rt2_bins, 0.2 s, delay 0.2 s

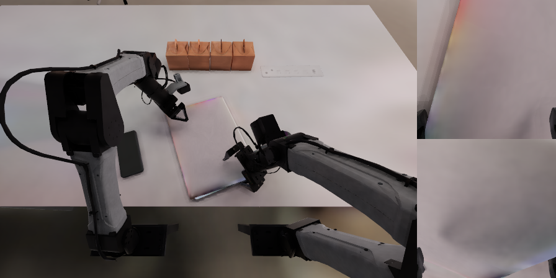R 202 -88 35, 0 47 -88, -77 -56 -30, 98. L 432 115 37, -9 -50 -86, -74 -55 39, 98. Camera 59 2 583, 43 0 -90, 0 -100 0

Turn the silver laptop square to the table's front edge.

0 146 118 131 128 119 145 0 107 135 128 131 143 151 0
